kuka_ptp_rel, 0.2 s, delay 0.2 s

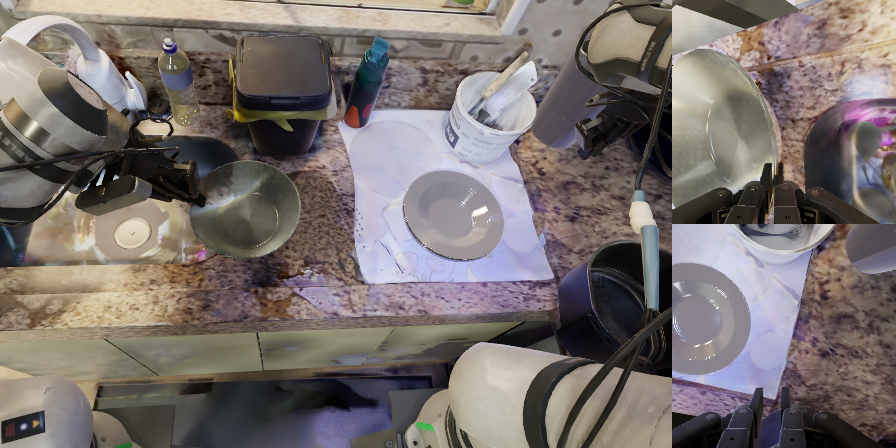R joints -21 -15 -6 -137 -8 125 -37, 413 -533 285, 2 -10 -99, 24 -96 10, 19. L joints 14 -3 -22 -149 -53 134 -141, 398 141 147, -7 -56 -83, 7 82 -56, 6. Camera -16 0 844, 46 -13 -88, -7 -99 11

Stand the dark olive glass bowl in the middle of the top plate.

R: GRIP(18.7)
L: PTP_REL {A1 -1.62, A2 1.63, A3 -1.76, A4 2.10, A5 0.71, A6 0.93, A7 -2.05}
L: GRIP(0.0)
